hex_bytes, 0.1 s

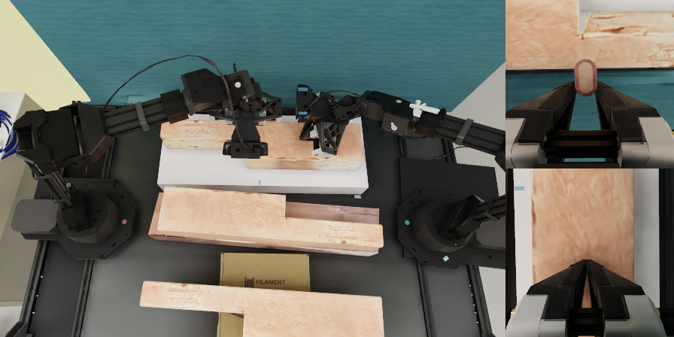R 125 760 373, -50 87 4, 4 -3 100, 0. L -19 700 387, -4 98 19, -100 -4 0, 18. Camera 915, 0 94 35, 100 0 0

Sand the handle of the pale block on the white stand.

8038027FB800800800FFF7FF85280380B826804FFF
